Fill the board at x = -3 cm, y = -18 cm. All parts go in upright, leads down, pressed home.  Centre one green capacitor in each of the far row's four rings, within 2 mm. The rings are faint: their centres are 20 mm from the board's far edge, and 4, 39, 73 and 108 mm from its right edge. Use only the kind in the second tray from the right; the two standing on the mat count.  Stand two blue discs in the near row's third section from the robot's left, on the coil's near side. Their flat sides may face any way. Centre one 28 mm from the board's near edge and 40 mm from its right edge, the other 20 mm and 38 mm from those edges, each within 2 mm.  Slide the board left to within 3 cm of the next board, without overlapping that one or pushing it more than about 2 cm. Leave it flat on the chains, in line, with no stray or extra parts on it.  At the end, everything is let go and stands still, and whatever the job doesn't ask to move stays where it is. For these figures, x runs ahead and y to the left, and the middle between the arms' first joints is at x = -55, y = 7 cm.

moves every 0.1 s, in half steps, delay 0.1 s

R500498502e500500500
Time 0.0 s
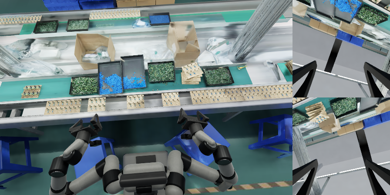C565 R553679318494537593404472505090e599726238 L426680309493539592408532479090e394726223

R502498504500500506500e500502502
R507492509499500514500e500504504
R513484515498500524500e501506508
R519476519500502532500e501506510
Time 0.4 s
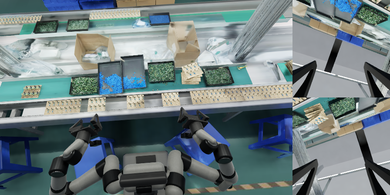C565 R554679320492538592406466505090e599726239 L426680309493539592408532479090e394726223

R522472524499502538500e501508512
R528468528499500544500e501510516
R536464533498500552500e501512518
R541462537498502556500e498514522
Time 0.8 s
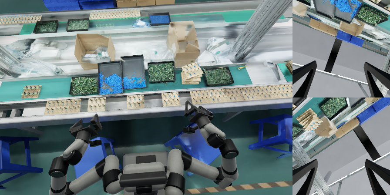C565 R559674326482536591419441507090e600728242 L426680309493539592408532479090e394726223

R545462543497502560500e498514524
R550464550497502566500e498516528
R558468555497504570500e496516530
R562474561495504570500e495516534
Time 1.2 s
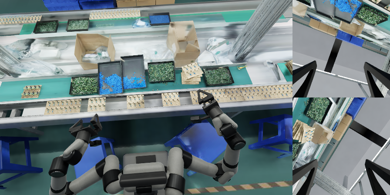C565 R569668336469528591453413511090e599730247 L426680309493539592408532479090e394726223

R563482567493502572500e495514540
R562492577490502573500e493514544
R556504582488504573500e491514545
R548518588485504571500e488510549
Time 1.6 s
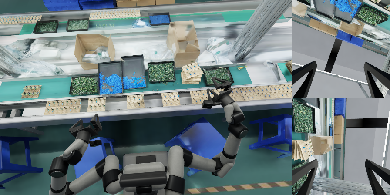C565 R583668354460516590508403521090e598733256 L426680309493539592408532479090e394726223

R535532595481504569500e486508551
R521546600475504566500e484504555
R498558600471502562500e482502557
R479566599468502558500e480498559
